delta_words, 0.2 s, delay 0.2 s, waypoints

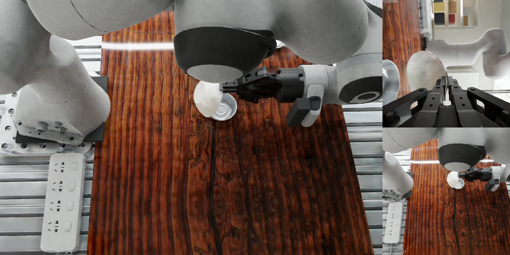R 72 687 372, -100 0 -2, 0 -100 0, 5. Camera 800, -1 93 37, 100 1 0

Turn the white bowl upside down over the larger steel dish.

R down 15 tipaway 0 close 5
